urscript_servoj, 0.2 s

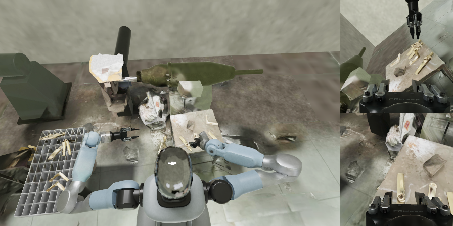R joints -131 -12 86 139 107 -30 36, 393 -157 154, 52 30 -80, 50 -87 -1, 45. L joints 58 -25 -33 -99 -31 -27 66, 434 216 243, 28 -90 -34, -76 1 -65, 46. Camera -150 13 1352, 55 -2 -83, -5 -100 -1
servoj([-2.2894, -0.2159, 1.5065, 2.4175, 1.8757, -0.5296, 0.6357]) # right
rq_move(144) # right
servoj([1.0077, -0.4347, -0.5723, -1.7324, -0.5399, -0.4647, 1.1475]) # left
rq_move(143) # left

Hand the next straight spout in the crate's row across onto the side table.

servoj([-2.2338, -0.1510, 1.5364, 2.4598, 1.9159, -0.5995, 0.6348]) # right
rq_move(142) # right
